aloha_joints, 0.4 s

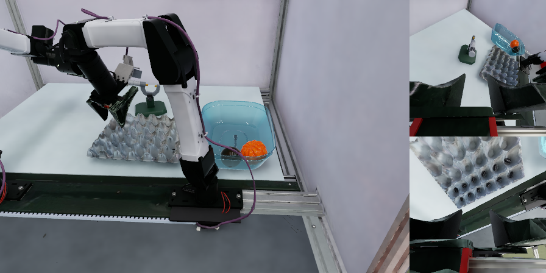R joints 68 101 95 -88 23 100, 148 -29 164, 35 -20 -92, -51 -86 -1, 68. L joints -2 108 82 -14 67 17, 435 144 187, 28 -93 -25, -87 -35 35, 53. Camera -552 -333 565, 84 5 -55, 5 -100 0
[-0.028, 1.891, 1.423, -0.246, 1.165, 0.292, 0.61, 1.182, 1.756, 1.656, -1.528, 0.399, 1.739, 0.79]

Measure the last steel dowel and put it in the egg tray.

[-0.028, 1.891, 1.421, -0.246, 1.165, 0.292, 0.62, 1.191, 1.762, 1.684, -1.552, 0.415, 1.741, 0.80]
